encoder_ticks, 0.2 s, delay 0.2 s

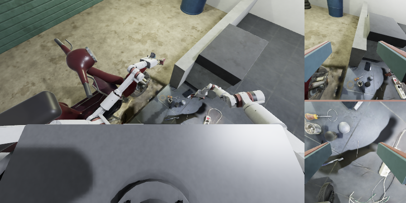R joints 143 -78 -111 12 37 40 -14, 572 -476 302, 7 -1 -100, -19 -98 0, 78. L joints -102 -102 133 -87 7 41 -18, 720 -58 754, 69 -57 -44, -55 -82 18, 78. Torso joints 434. Base. Camera 117 1 1368, 37 0 -93, 0 -100 0
3680,1161,783,2189,2474,2505,1890,78,883,886,3557,1061,2125,2510,1838,78,434,0,0,2048

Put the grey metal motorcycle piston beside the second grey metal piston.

3711,1154,712,2195,2525,2571,1893,78,862,883,3563,1016,2118,2574,1833,78,394,0,0,2048
